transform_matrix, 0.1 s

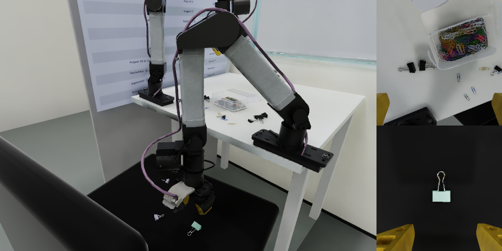R -204 -148 -172, -2 -3 -100, -10 99 -3, 57. L 198 90 207, 7 -7 -100, -44 -90 3, 94. Camera -556 -500 330, 62 66 -43, 73 -69 0
right matrix: -0.995 -0.099 -0.021 -0.204 -0.099 0.995 -0.027 -0.148 0.024 -0.025 -0.999 -0.172; gripper: 0.057
left matrix: 0.897 -0.437 0.069 0.198 -0.433 -0.899 -0.067 0.090 0.092 0.030 -0.995 0.207; gripper: 0.094

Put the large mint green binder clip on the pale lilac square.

right matrix: -0.995 -0.097 -0.016 -0.202 -0.096 0.995 -0.027 -0.149 0.019 -0.025 -1.000 -0.175
left matrix: 0.897 -0.436 0.069 0.199 -0.432 -0.899 -0.067 0.090 0.091 0.030 -0.995 0.207
